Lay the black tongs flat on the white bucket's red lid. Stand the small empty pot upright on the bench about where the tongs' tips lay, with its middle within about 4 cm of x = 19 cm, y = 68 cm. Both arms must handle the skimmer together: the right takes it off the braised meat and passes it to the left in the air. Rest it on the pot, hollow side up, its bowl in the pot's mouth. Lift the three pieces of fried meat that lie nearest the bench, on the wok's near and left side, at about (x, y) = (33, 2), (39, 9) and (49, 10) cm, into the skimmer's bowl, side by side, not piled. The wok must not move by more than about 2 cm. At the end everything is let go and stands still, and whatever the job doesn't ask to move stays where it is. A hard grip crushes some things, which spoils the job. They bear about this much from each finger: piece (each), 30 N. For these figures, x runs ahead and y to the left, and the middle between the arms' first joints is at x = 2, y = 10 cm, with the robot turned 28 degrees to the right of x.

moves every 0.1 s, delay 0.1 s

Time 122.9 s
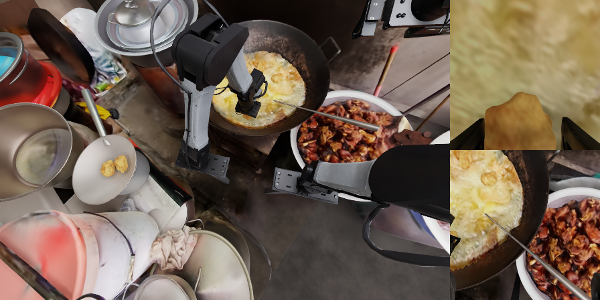C571 R572570335507586551599500488098 L508664352518598513589490455053

L497504492497501500494
L498503494498500500494
L498502494498500500495
L498502494498500500495
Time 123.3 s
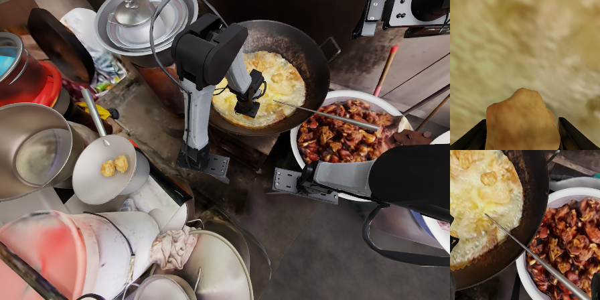C571 R572570335507586551599500488098 L508664351518598512588490454049

L498502494498500500507
L499502494
L499502494
L498502494
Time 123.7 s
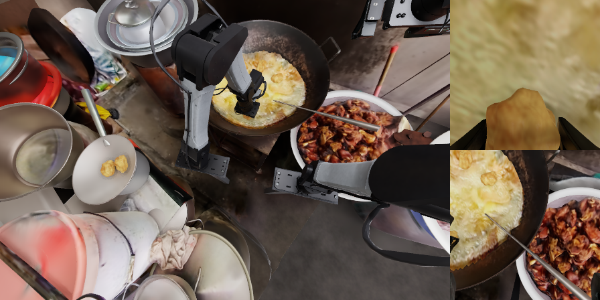C571 R572570335507586551599500488098 L507664351518598512588489454049

L498502495
L498499494
L497497493
L498497494
L498496494
L498496495
L498497495
L498497495
L499496495
L499497496
L499498497
L500498498
hold
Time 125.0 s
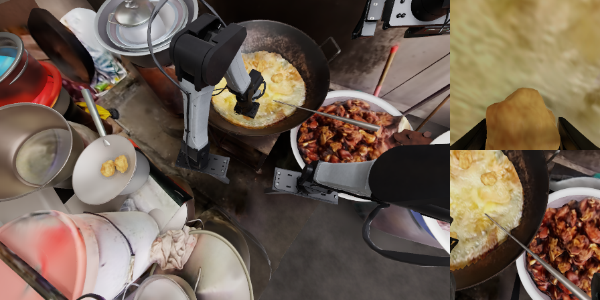C571 R572570335507586551599500488098 L507663350518598511588489454049

hold
hold
hold
L500482501
L500465501
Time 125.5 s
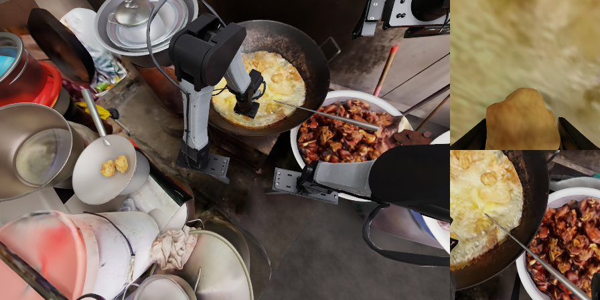C571 R572570335507586551599500488098 L506662348517598509588489455049

L498447504502499499500
L499436513507497497500
L494429516509495496500
L488427518510493496500
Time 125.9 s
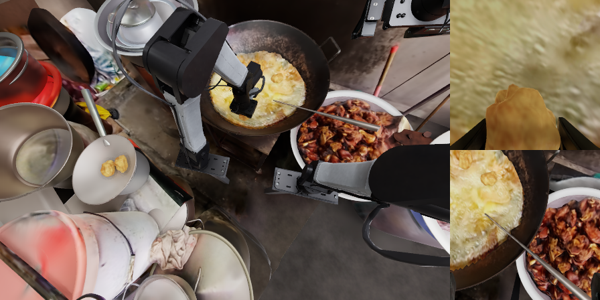C571 R572570335507586551599500488098 L501646342513599502589489456049

L483427518510492496500
L482427519511492496500
L474433516511492497500
L466439513511492497500
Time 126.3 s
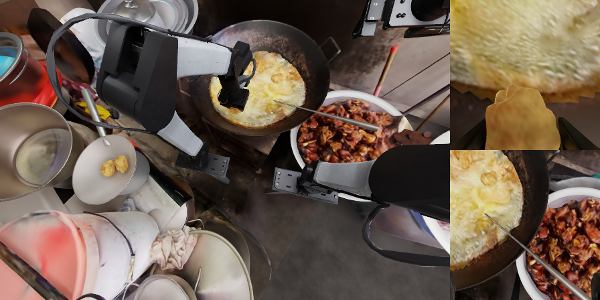C571 R572570335507586551599500488098 L491626339513599503593489465049

L464452511511493498500
L467463512511496498500
L468470510510497499500
L477478510508499500500
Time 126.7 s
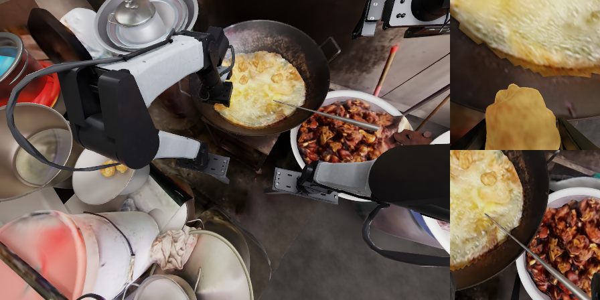C571 R572570335507586551599500488098 L477615336513599507596489475049

L475483508508500500500
L469487505507500500500
L461487500506499501500
L471490501505501502500
